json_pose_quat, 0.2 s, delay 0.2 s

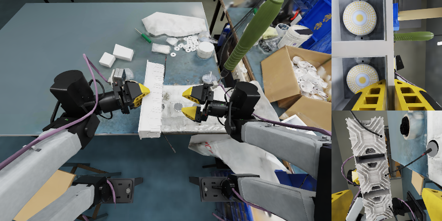R 283 -69 162, 26 96 -9, -8 -8 -99, 94. L 283 63 231, 35 -93 -10, 0 -11 99, 8. Camera 58 4 556, 44 -1 -90, -1 -100 0
{"right": {"position": [0.283, -0.069, 0.162], "rotation": [0.669, -0.730, 0.119, -0.071], "gripper": 0.094}, "left": {"position": [0.283, 0.063, 0.231], "rotation": [0.656, 0.733, 0.118, 0.134], "gripper": 0.008}}

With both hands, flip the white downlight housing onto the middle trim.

{"right": {"position": [0.287, -0.072, 0.177], "rotation": [0.702, -0.699, 0.102, -0.088]}, "left": {"position": [0.285, 0.053, 0.236], "rotation": [0.691, 0.698, 0.142, 0.124], "gripper": 0.000}}
